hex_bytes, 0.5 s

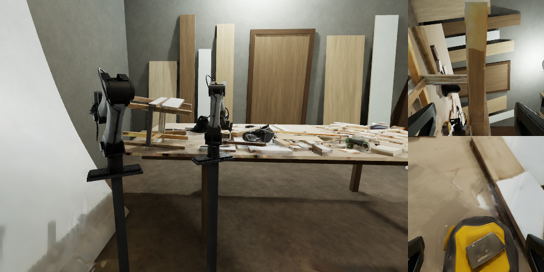R 156 272 1544, 26 64 72, 94 1 -34, 98. L -465 76 1112, 5 -9 99, 11 -99 -10, 74. Camera 333, 0 20 98, 100 -1 0

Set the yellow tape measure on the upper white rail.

7A680089F8008008000008008008008008008003D1
